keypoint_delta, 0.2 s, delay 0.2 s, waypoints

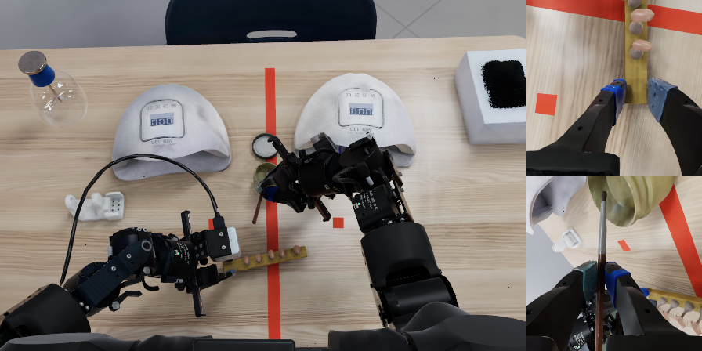R -22 787 329, -75 65 11, 51 68 -52, 5. L -76 841 216, 61 78 12, 20 0 -98, 18. Camera 867, -2 91 41, 100 3 0

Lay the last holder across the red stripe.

R501501499501501499496495504 L505502509495501489510501456
